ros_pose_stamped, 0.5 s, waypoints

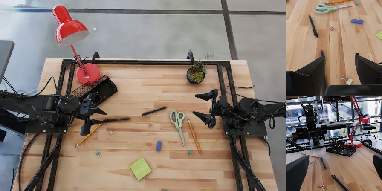R 30 -221 203, 23 97 3, 97 -23 -9, 80. L -13 193 140, -3 -84 -54, -100 3 1, 35. Camera -304 7 1029, 41 0 -91, 1 -100 0
right_pose: {position: {x: 0.0304, y: -0.2214, z: 0.2026}, orientation: {x: -0.565, y: -0.405, z: -0.542, w: 0.472}}
right_gripper: {position: 0.0798}
left_pose: {position: {x: -0.0130, y: 0.1928, z: 0.1399}, orientation: {x: 0.611, y: -0.629, z: 0.332, w: 0.348}}
left_gripper: {position: 0.0351}

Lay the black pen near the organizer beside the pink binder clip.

right_pose: {position: {x: 0.0306, y: -0.2215, z: 0.2028}, orientation: {x: -0.565, y: -0.405, z: -0.542, w: 0.472}}
left_pose: {position: {x: 0.0115, y: 0.1578, z: 0.0519}, orientation: {x: 0.728, y: -0.678, z: 0.079, w: 0.068}}
left_gripper: {position: 0.0346}
